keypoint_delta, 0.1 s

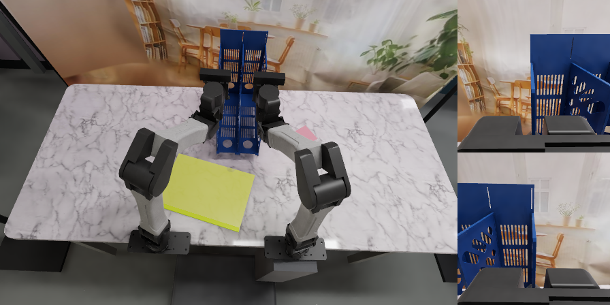R 129 671 660, 6 2 100, 100 1 -6, 2. L -26 668 672, 7 0 100, 100 1 -7, 2. Camera 894, 1 87 49, 100 -1 0

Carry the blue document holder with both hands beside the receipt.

R533514498507500499498500499 L533519502498507500507507499
